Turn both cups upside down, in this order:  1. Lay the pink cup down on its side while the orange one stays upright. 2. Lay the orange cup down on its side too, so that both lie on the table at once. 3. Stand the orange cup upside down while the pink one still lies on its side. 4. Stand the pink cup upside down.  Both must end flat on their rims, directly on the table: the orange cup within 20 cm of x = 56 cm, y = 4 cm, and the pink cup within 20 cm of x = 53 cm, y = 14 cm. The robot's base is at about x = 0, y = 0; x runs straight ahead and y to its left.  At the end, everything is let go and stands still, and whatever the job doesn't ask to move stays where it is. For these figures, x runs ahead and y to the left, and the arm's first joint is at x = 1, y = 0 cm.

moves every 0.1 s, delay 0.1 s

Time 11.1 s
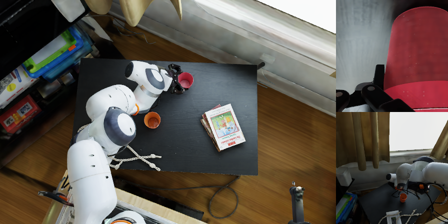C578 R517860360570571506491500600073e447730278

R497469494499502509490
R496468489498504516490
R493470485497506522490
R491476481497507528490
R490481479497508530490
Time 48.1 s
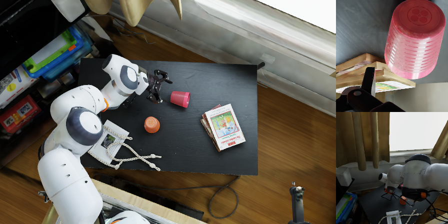C578 R497849343571568481526500596088e427720275

R497510501
R498509501
R500507501
R501505501
R501502501
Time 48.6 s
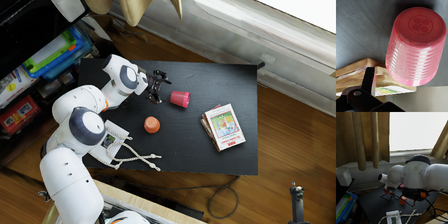C578 R496851343570568480527500596088e428721275

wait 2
R499498499
R499498499
R500498499
R500498499
R500498499
R500498499
R500498499
R500498499
R500498499
R500498499
R500498499
R500498499
R500498499
R510508497
R519517495500501500500
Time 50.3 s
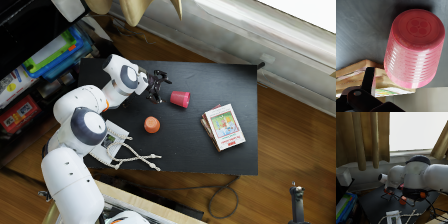C578 R496852344570568480527500596088e429723275

R529527494
R535535495
R534539498e536530504
R530539501e537530503
R522535504503499501500
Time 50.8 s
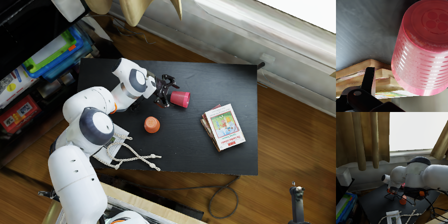C578 R506857339571567477529502596088e434726276

R516530506503499502500
R508523508503499502500
R502518508502498502500
R499515508502498502500
R498514507502498501500
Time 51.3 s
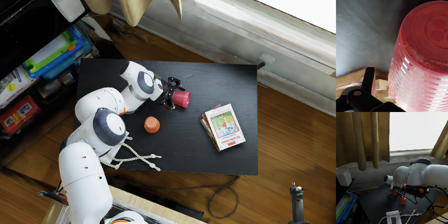C578 R512862338571567477529502596088e440730277

R499513506
R500513505e510509499
R501512504502499501460e510508500
R501510503501499501460
R501505503501500501460
